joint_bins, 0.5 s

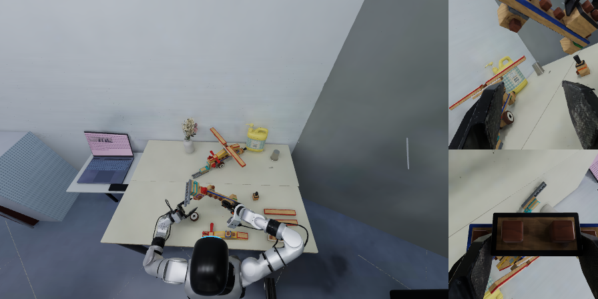R joints -108 -83 100 -35 -16 1 25, 301 -52 201, 58 54 -62, -1 76 65, 63. L joints -17 50 -17 19 -39 -54 -45, 303 138 184, 51 -83 23, -62 -54 -56, 51. Camera -57 -44 1066, 65 2 -76, 3 -100 -1

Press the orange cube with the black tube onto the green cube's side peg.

144 151 98 139 201 128 157 71 128 128 128 128 128 128 128 158
